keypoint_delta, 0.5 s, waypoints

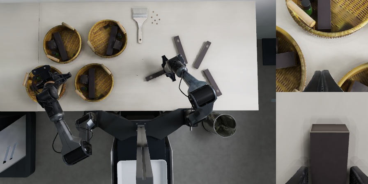R 171 1126 182, 0 100 0, 40 0 -92, 37. L -422 901 125, -23 82 52, 93 4 36, 0. Camera 1146, -1 100 4, 100 1 0

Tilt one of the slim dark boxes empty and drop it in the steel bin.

R500500500505501488495501512 L545514551545503499542503512
